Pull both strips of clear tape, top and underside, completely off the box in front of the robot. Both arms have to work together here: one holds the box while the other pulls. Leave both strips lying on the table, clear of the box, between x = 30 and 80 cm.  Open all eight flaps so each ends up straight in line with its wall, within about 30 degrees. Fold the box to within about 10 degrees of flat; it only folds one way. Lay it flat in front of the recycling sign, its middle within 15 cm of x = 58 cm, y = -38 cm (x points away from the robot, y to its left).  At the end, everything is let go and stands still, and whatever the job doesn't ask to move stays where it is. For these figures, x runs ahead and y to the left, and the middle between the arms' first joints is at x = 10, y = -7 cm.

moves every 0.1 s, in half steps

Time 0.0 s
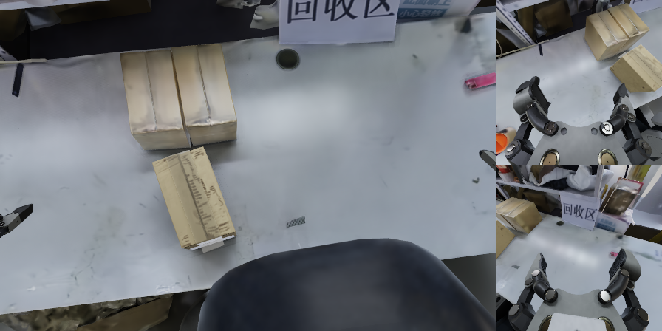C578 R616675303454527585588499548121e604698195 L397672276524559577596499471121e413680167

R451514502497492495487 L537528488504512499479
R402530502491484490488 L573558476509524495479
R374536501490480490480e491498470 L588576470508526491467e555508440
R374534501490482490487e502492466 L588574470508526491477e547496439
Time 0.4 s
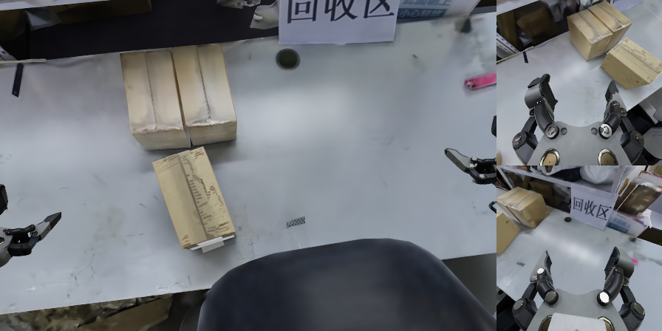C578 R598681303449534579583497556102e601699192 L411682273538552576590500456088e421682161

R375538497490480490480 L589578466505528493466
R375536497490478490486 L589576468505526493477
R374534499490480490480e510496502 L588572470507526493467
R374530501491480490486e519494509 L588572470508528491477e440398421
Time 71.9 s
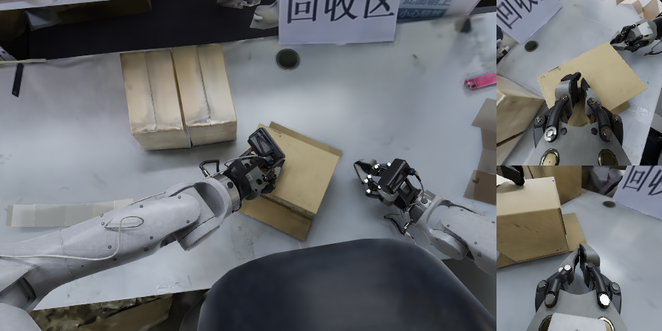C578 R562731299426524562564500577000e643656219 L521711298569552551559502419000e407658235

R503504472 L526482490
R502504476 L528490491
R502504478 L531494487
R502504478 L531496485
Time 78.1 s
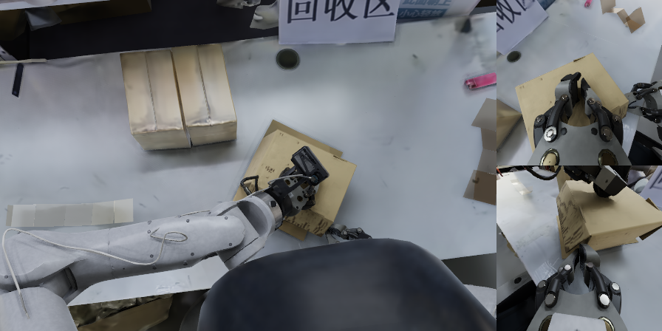C578 R542728264427524564566498575000e643657214 L540711290570549552558502419000e419666241

R488496476 L497510495
R488494474 L497510495
R490496476 L497512495
R493488483 L497512495
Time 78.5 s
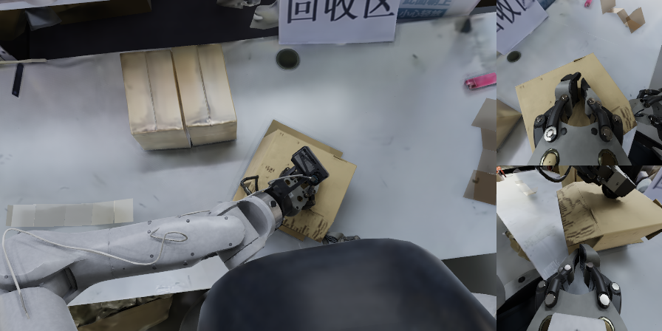C578 R540727260427524564566499575000e644657213 L540711290570549552558502419000e419666241

R494480487 L497510495
R507488493 L497510495
R522504500 L497512495
R530512503 L497512495
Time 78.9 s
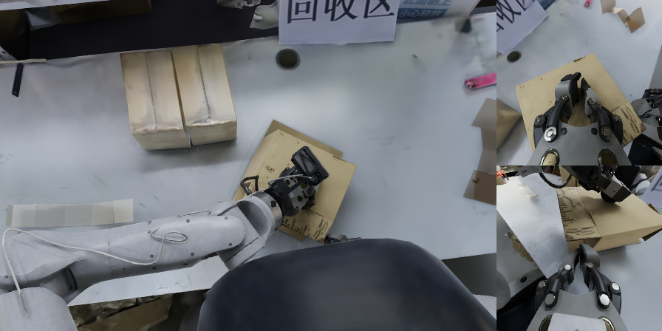C578 R542725259427524564565499576000e644655213 L540711290570549552558502419000e419666241

R532514505 L497510495
R531514507 L497510495
R523512506 L497512495
R516508513 L497510495
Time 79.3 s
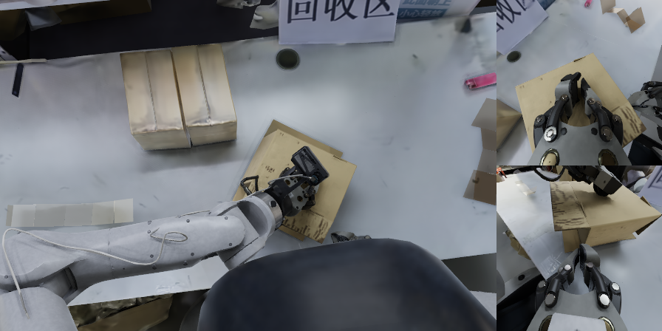C578 R546727260427524564565499576000e645653213 L540711290570549552558502419000e419666241

R512504522 L497510495
R515502531 L497512495
R515504531 L497512495
R515504531 L497510495
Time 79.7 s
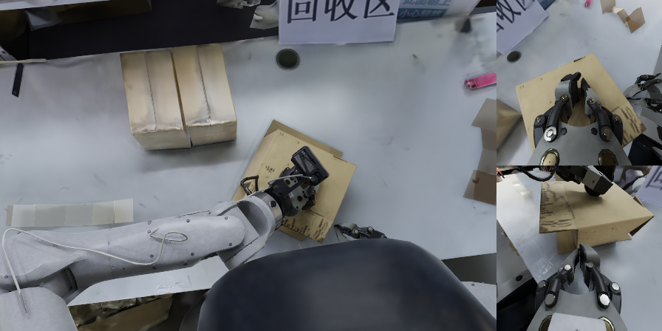C578 R548728266427524563565500576000e645652214 L540711290570549552558502419000e419666241

R515504531 L497510495
R515504531 L497510495
R511502520 L497512495
R511502520 L497512495
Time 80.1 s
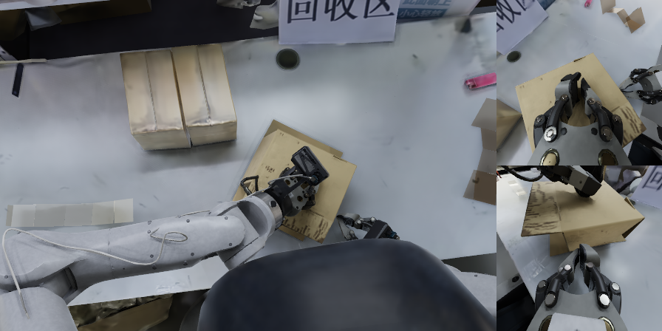C578 R550728270427524564565499576000e645652215 L540711290570549552558502419000e419666241

R512504524 L497510495
R515504531 L497510495
R513504531 L497512495
R513502531 L497510495
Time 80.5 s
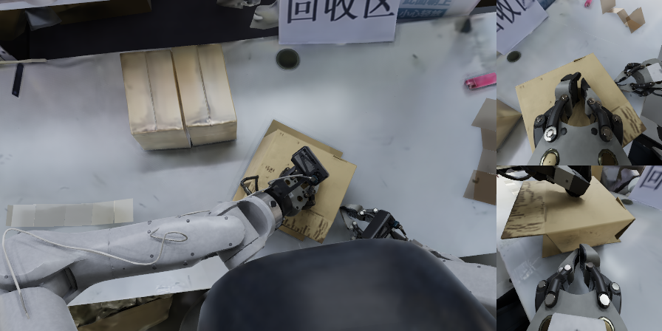C578 R552729275427524563565499576000e645652215 L540711290570549552558502419000e419666241

R513502531 L497510495
R513502531 L497512495
R509502520 L497512495
R509502520 L497510495
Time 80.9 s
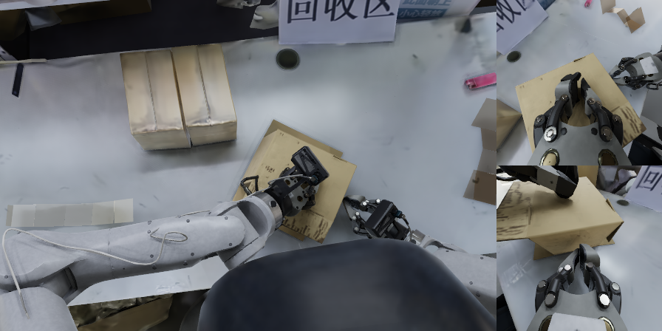C578 R554729280427524564565499576000e645652216 L540711290570549552558502419000e419666241

R510504524 L497510495
R513502531 L497512495
R513502531 L497510495
R513502531 L497510495
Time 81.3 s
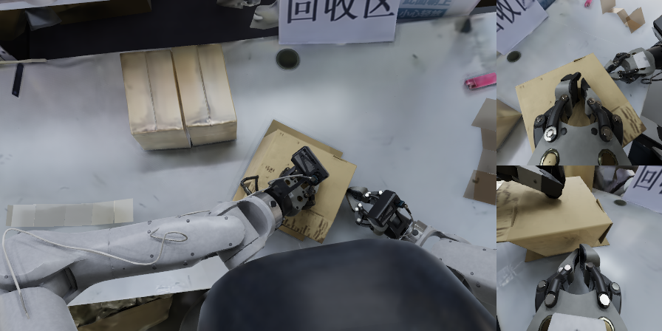C578 R556729285427525563565499576000e644653217 L540711290570549552558502419000e419666241

R513502533e497510493 L497510495
R513502533e497512493 L497510495
R509504516 L497512495
R502502514 L497510495
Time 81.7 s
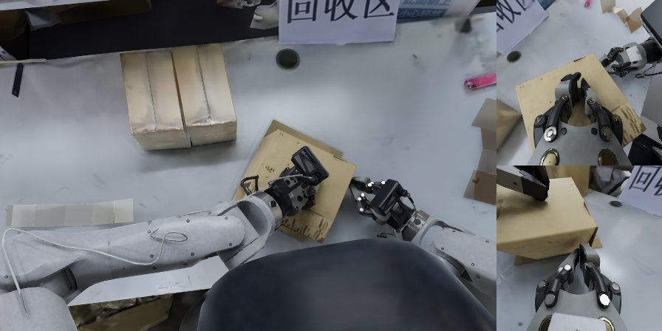C578 R557730290427525564565499576000e644655216 L540711290570549552558502419000e419666241

R492498521 L497510495
R492496525 L497512495
R502496525 L497510495
R512498526 L497510495
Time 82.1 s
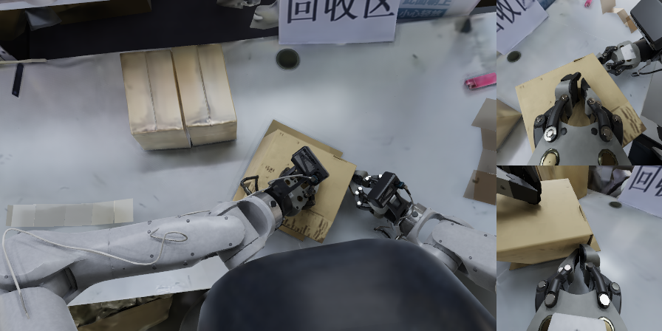C578 R557729294427525563565499576000e643656217 L540711290570549552558502419000e419666241

R512498524 L497512495
R512500524 L497512495
R514500527 L497510495
R512498524 L497510495
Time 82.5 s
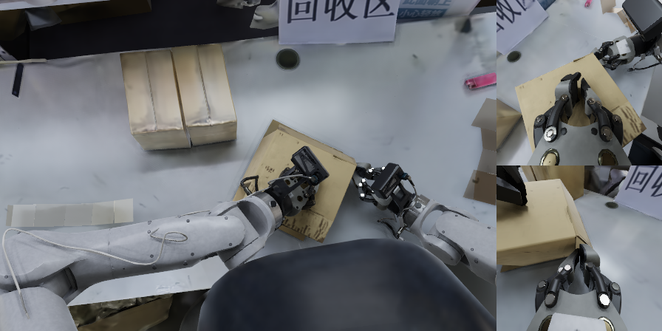C578 R559729298427525563565499576000e643657218 L540711290570549552559502419000e419666241

R512494524 L497512495
R514494527 L497512495
R512494522 L497510495
R511494520 L497510495
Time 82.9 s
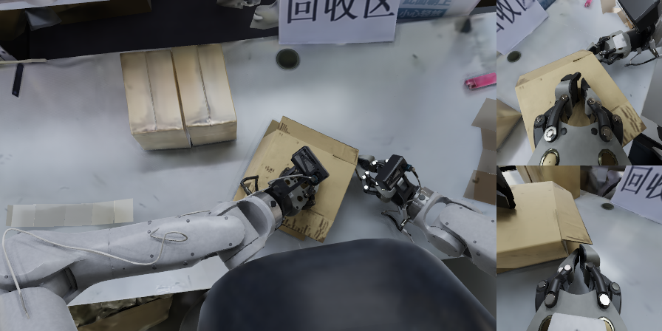C578 R561729302427525563565499576000e643657218 L540711290570549552559502419000e419666241

R510492522 L497512495
R510492524 L497512495
R507488517 L497510495
R506484511 L497510495
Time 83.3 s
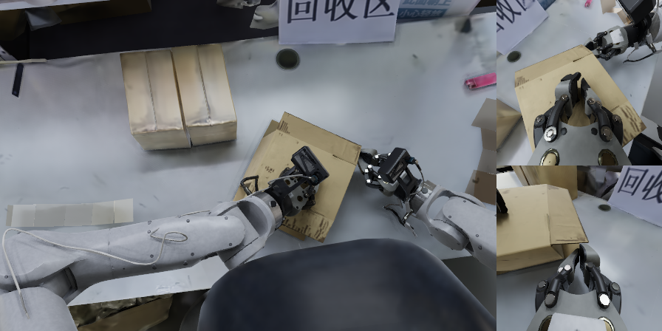C578 R562727306427525564565499576000e643657219 L540711290570549552559502419000e419666241

R507482509 L497512495
R505484507 L497512495
R506492501 L497510495
R509498497 L497510495
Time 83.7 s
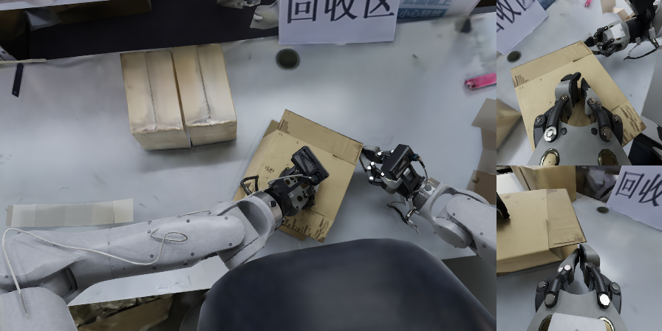C578 R563725306427524564565499576000e643656219 L540711290570549552559502419000e419666241

R509502493 L497512495
R512506492 L497512495
R512508492 L497510495
R512508492 L497510495
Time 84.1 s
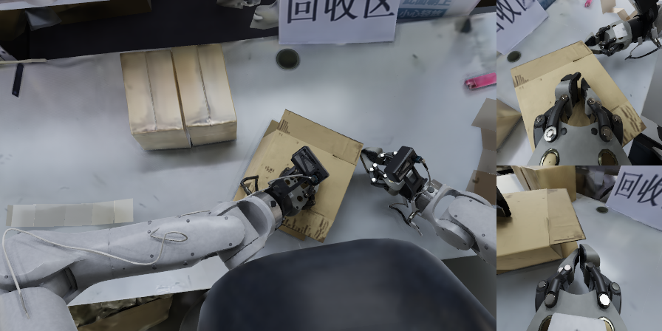C578 R564725306427524564566499575000e644655219 L540711290570549552559502419000e419666241

R512508492 L497510495
R512508492 L497510495
R512508492 L497512495
R512508492 L497512495
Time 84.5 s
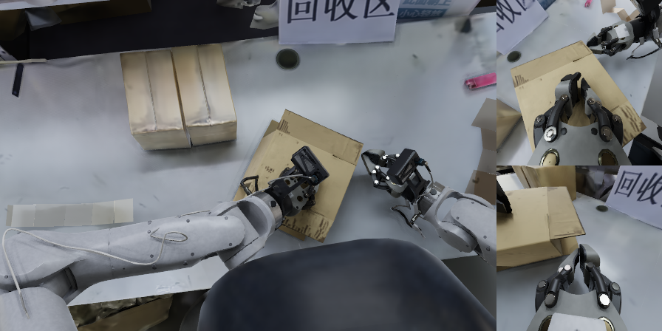C578 R566726304427524564566499576000e644654218 L540711290570549552559502419000e419666241

R512508492 L497510495
R512508492 L497510495
R510508491 L497512495
R507506493 L497510495
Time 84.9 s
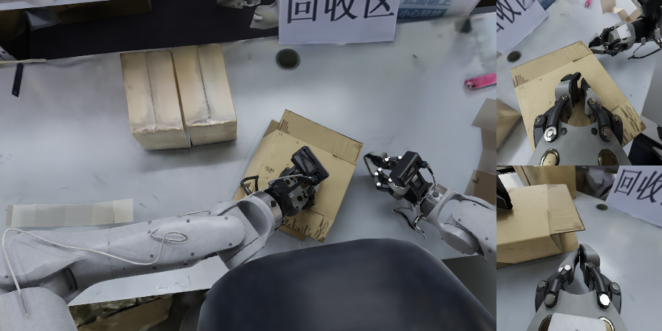C578 R567727303427524564566499576000e644654218 L540711290570549552559502419000e419666241

R505504497 L497510495
R504502499 L497512495
R502502498 L497510495
R502502498 L497510495
L497510495
L497510495
L497512495
L497512495
L497510495
L497510495
L497510495
L497510495
R498492500473500526514 L481510503
R494484497445502549510 L468510509
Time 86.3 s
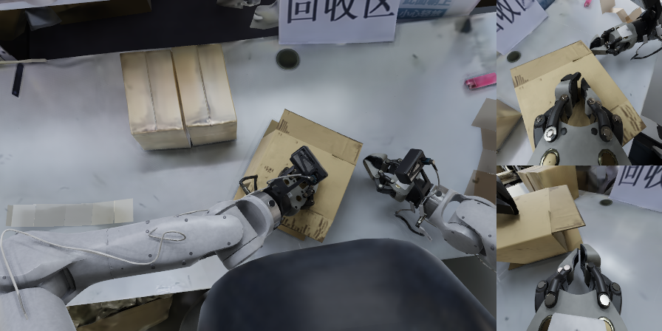C578 R567727302424524560564520574007e644654218 L539711291570549551558502419000e418666240

R495476507442504553515 L459510515
R493472507442504555508 L459510515
R493474507442504555514 L474510508
R491476505442502555510 L487510502
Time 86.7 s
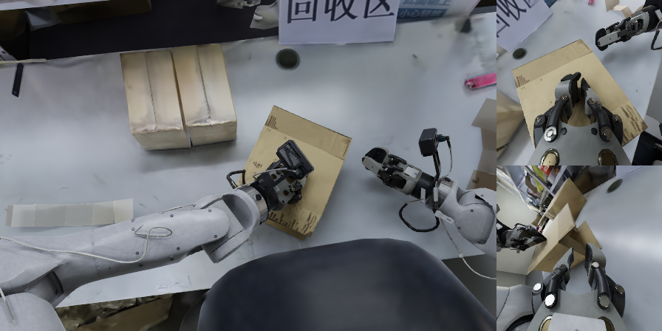C578 R566722302417517553546573550023e643655219 L534711293570549551558502419000e415664239

R489478502442502555515 L494508499
R489478502442502555511 L494508499
R490478500440502557515 L494510499
R489478502440502557510e490528496 L494510499
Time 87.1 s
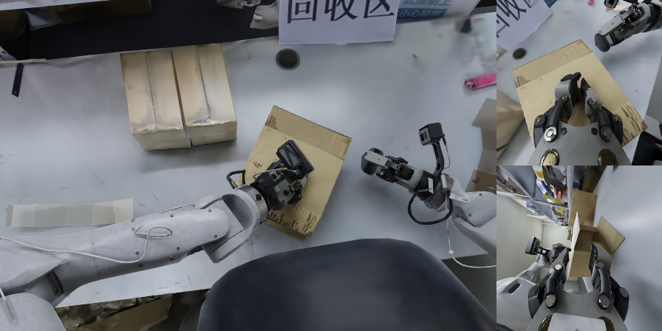C578 R564717302413504549510599510041e642658221 L534711293570549551558502419000e415664239

R492488501464502532506e493522493 L494508499
R496496501492502511500 L494508499
L494510499
L494510499
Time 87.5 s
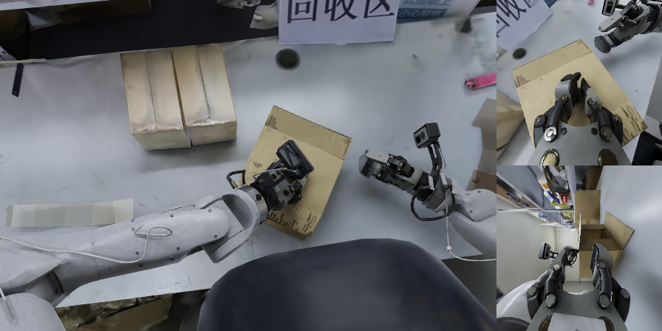C578 R564717302413501550501600500045e641660220 L534711293570549551558502419000e415664239

L494508499
L494508499
L494510499
L494510499
L494508499
L494508499
L494510499
L494510499
L494508499
R485500508 L494508499
R469500517 L494510499
R475498514 L494510499
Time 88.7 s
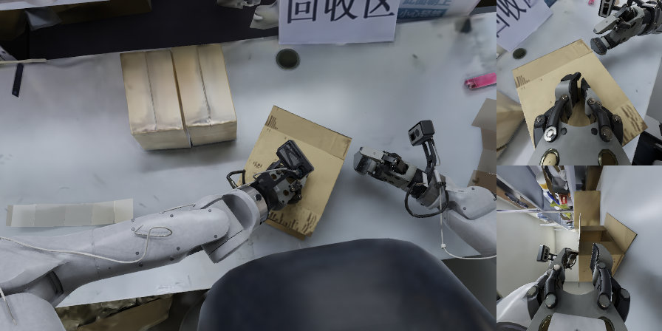C578 R561717304413500550500600500045e640662221 L534711293570549551558502419000e415664239

R478494512 L494508499
R477498514 L494508499
R473496514 L494510499
R483498507 L494510499
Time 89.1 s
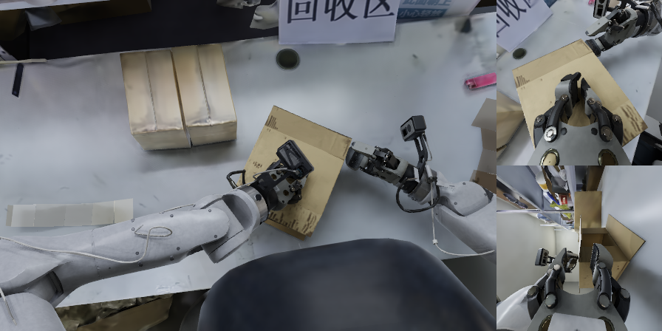C578 R557717307413500550500600500045e639665222 L534711293570549551558502419000e415664239

R487498506 L494508499
R486500508 L494508499
R486500508e493516495 L494510499
R488500508e493516493 L494510499
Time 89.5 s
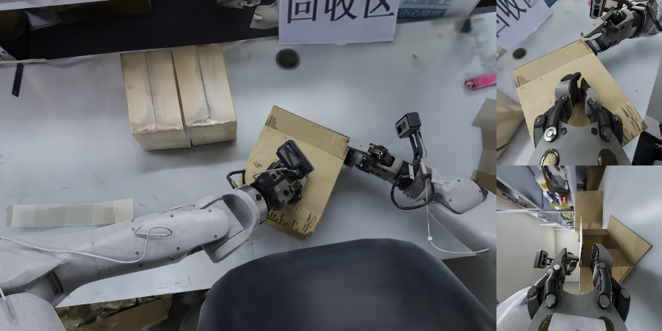C578 R554716308413500550500600500045e638667222 L534711293570549551558502419000e415664239

R489502506 L494508499
R487502504 L494508499
R489502502 L494510499
R494500501500500498460 L494510499
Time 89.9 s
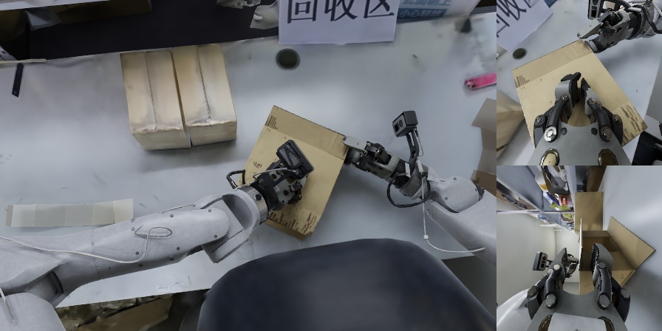C578 R553717309414500550500600500038e637668222 L534711293570549551558502419000e415664239

R496500499500500498460 L494508499
R498500498500500500469 L494508499
R498500498500498500489 L494510499
L494510499
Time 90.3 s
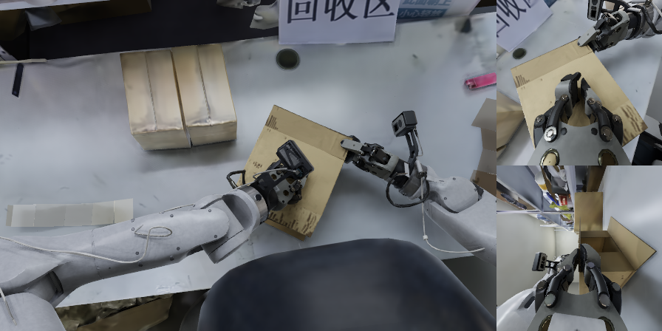C578 R552716309414500550500600500002e637668222 L534711293570550551558502419000e415664239

L494508499
L494508499
L494508499
L494508499
L494508499
L494508499
L494508499
L494508499
L494508499
L494508499
L494508499
L494508499
L494508499
L494508499
L494508499
L494496499
L494486499
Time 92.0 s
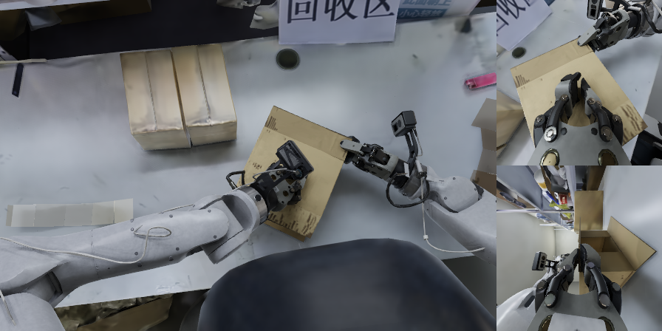C578 R552716309413500549501600500002e637668222 L533711292569551551558502419000e414663239

L496474501
L499462504
L501458504
L501460504
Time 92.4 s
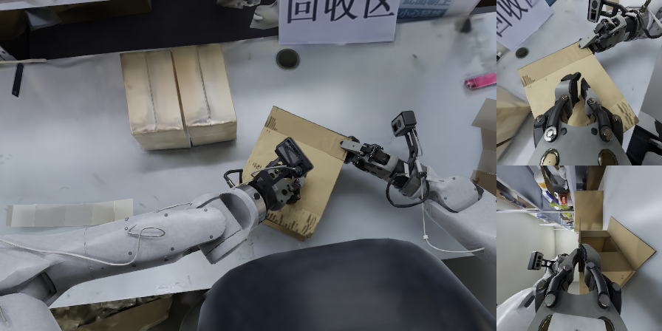C578 R552716309413500550501600500002e637668222 L532707292569552551558501419000e413661239

L502470502
R502496500 L491476503505502495514
R502490500 L480480499506504491510
R502488500 L474480500506504491507
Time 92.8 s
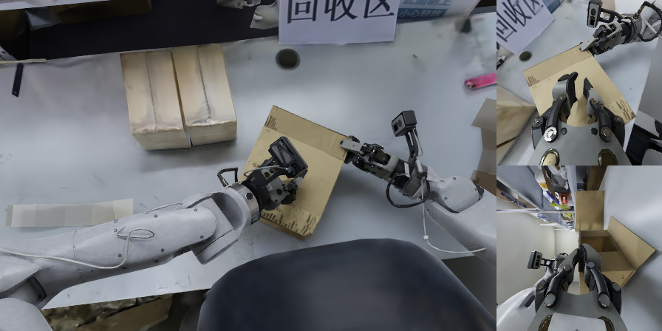C578 R552715309413500550500600500002e637668222 L530703292572548550557501418009e409660237

R502490502 L478484498505502493500
R510494502500506500499 L480486499505502493511e478502472
R516496503500510500499 L476490496505506493511
R518498499500510500499 L472492497506504491507
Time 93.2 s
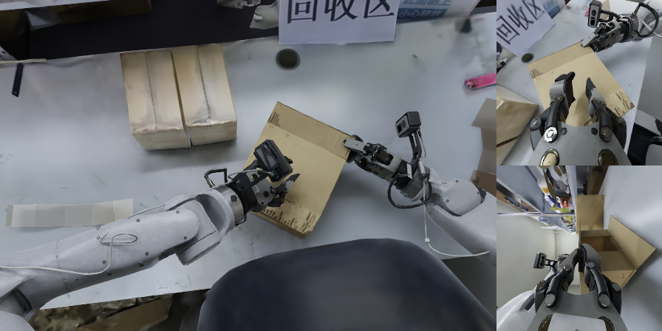C578 R554714309416500554500600500002e638666221 L525702291575544549554501416019e404659231

R518498499500510500499 L472492499506502491500
R513500498 L482492497505502495500
R514500498500508498499 L480492499505504495512
R520498499500512500499 L478492496505506493512
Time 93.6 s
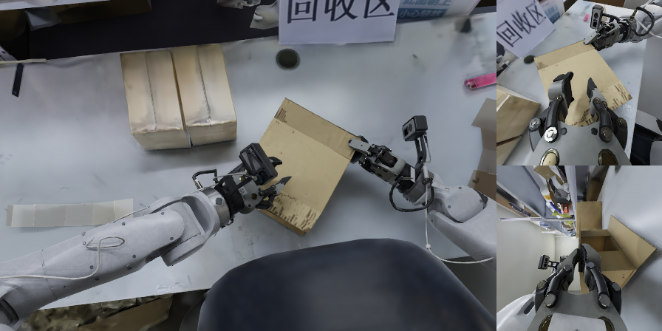C578 R557715309419500559500600500002e640664219 L520702290579539548552501415026e400658227

R525498498500514500499 L470496499505502493508
R525498498500514500499 L472496497505504493500
R517498497500508500499e505496485 L480496497505504495500
R519500497500510500499e505496483 L480496501505502495511
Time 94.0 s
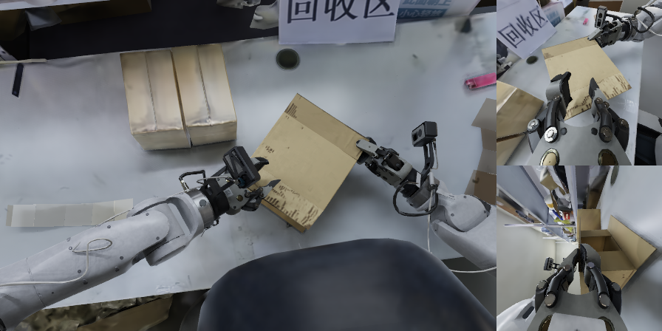C578 R561714309425500566500600500002e641662217 L515702289581534547550501413033e397656222

R525500498500518500499 L478496498505504493511
R525500494500518500499 L470500499507504493507
R523498496500516500499 L474500498507504493500e490502476
R525500496500516498499 L482512501503502494500e497510483
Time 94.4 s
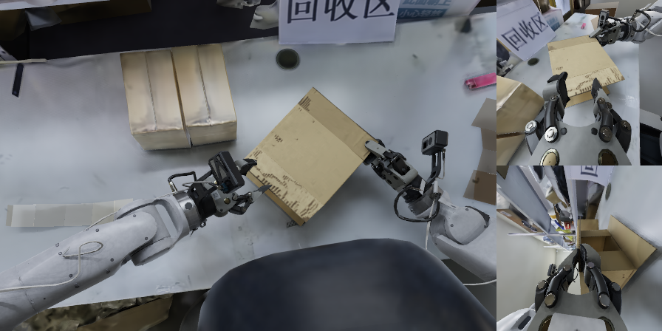C578 R566715309434500575500600500002e642660215 L510703288584529546547501412041e395656219

R525498496500518500499 L489518506
R525498494500520500499 L493522505503500496500
R517498495500514500499 L500514502
R513498496500510500499e501502482 L502518502
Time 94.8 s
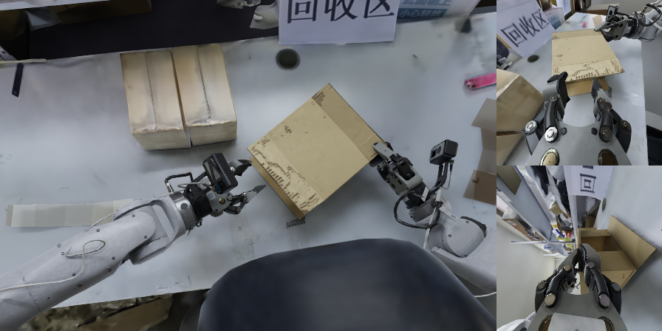C578 R571714308444500583501600500002e643658213 L508708289584527546548501412041e396658218

R514498498500512500499e499506482 L507518505
R515502496500514500499 L508522503
R513502496500512500499 L508522503
R513498498500512500499 L507522505
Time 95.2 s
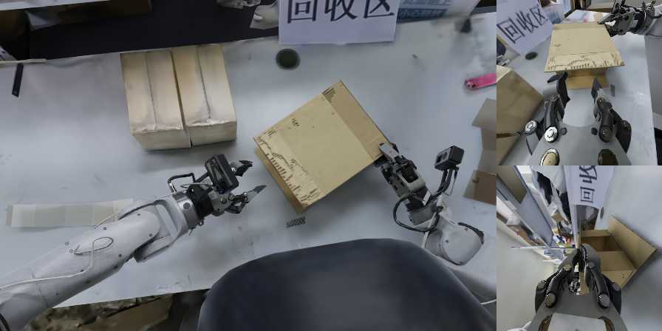C578 R574715308452501588501600500002e643659211 L508713290584527546548501412041e398660219

R511498498500510500499 L509520506
R507498497500508500499 L509520506
R508498499500508500499 L509522506
R506498499500508500499 L507524505
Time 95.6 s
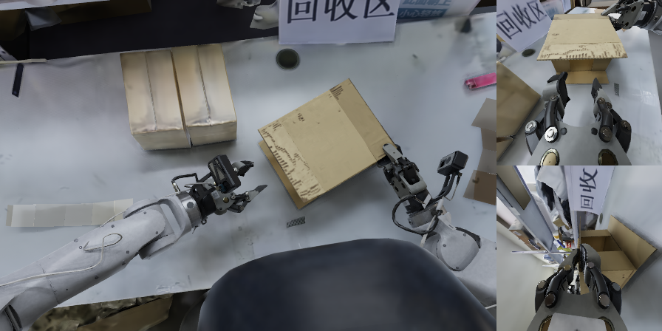C578 R576714307458501591501600500002e643659210 L509719291584527546548501412041e400663220

R506500499500508500499e497510483 L508522503
R502502498e495514483 L510520504e514522498
R502506498 L511516506e514522498
R500508500 L509512508
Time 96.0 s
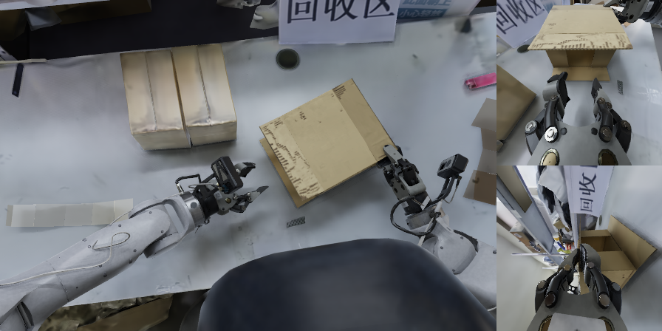C578 R577715307461501592500600500002e642661208 L510724292584527546548501412041e403667221

R502508502 L507510507
R502506502 L509508506
R502506502 L510508504
R502504500 L508506503
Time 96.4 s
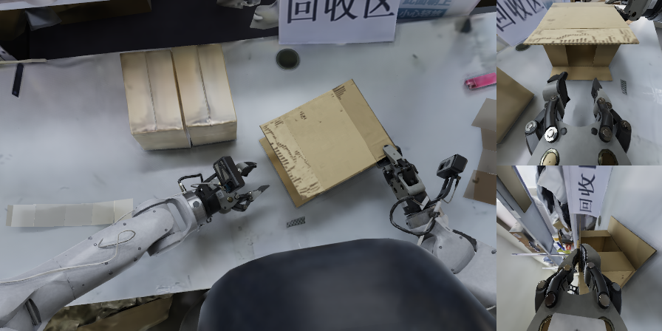C578 R577716307461500592501600500002e642662207 L511727293584527546548501412041e404669222

R500504500 L506502503
Re496510487 L510500504
Re496510485 L511500504
R504502501 L511500504
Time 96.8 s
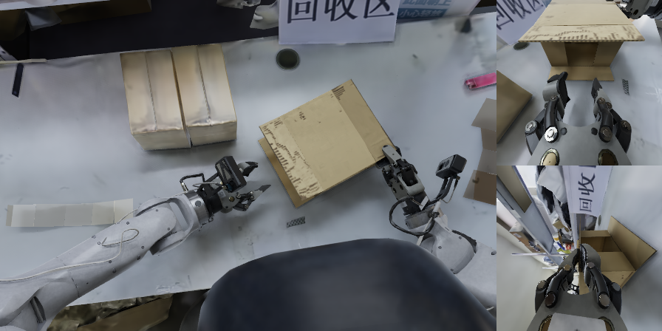C578 R577716307461500592500600500002e641663206 L512729293584527546548501412041e406670222

L511500504
L511500504
L511500504
L510500504
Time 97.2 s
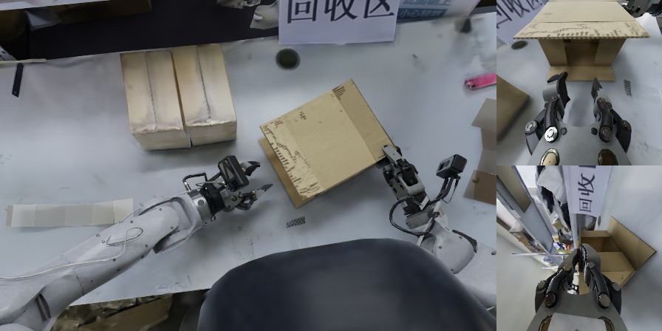C578 R577716307461500592501600500002e641663205 L513730294584527546548501412041e407671223

L511500504
L511500506
Re496508487 L511498506
Re494508485 L510498504
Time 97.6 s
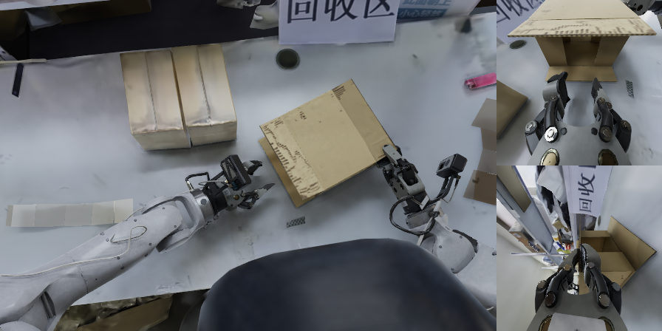C578 R577716307461500592501600500002e641664205 L514732294584527546548501412041e409672224

L510498504
L508496503
L506494501
L504492501
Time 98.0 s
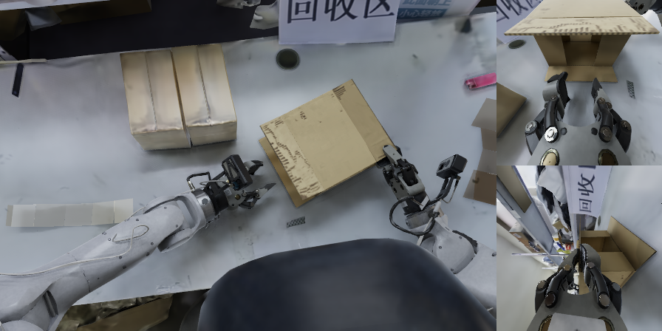C578 R577716307461500592501600500002e641664204 L515732295584527546548501412041e409672224

L504492501
L504492503
L504492503
L504494501
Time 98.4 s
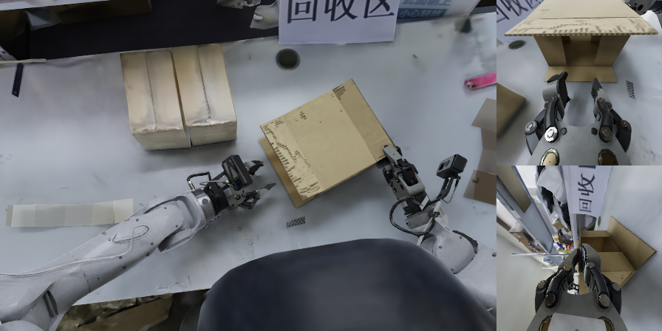C578 R577716307461500592501600500002e641664204 L515732295585527546548501412041e409672224

L504494501
L502496500
hold
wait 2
L511500508
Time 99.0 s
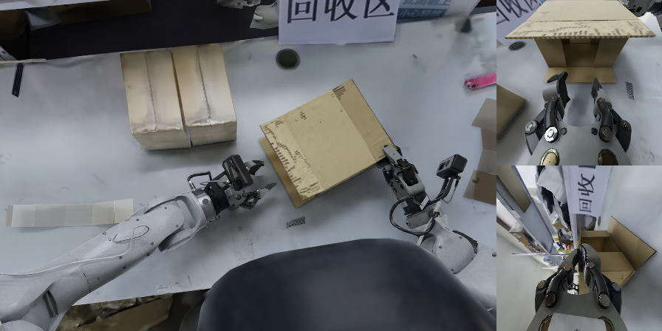C578 R577716307461500592501600500002e641664204 L516732295585526546547501412041e410672224

L522500514500502500500
L526500515
L524500516
L524502514
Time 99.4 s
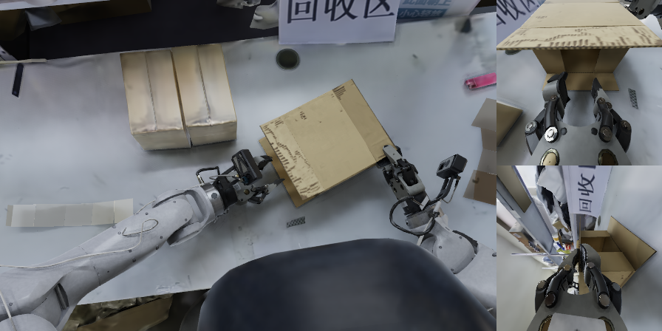C578 R577716307461500592501600500002e641664204 L521732298585526545546501411041e413674227

L526500515500502500500
L522500514
L520500514
L522502514
